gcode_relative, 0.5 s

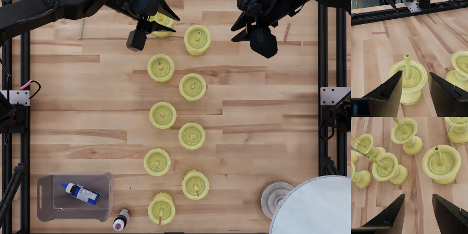R 193 -148 176, -29 59 -75, 93 -3 -38, 27. L 222 3 156, -27 -84 -46, -95 31 -2, 25. Camera -7 -5 852, 0 0 -100, 0 -100 0

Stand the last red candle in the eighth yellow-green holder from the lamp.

T1 G91 G1 X7.3 Y-23.6 Z-14.3 A-2.9 B1.1 C-6.1 S28.2
T2 G91 G1 X4.0 Y-8.6 Z-4.2 A2.4 B-0.1 C-2.9 S25.4
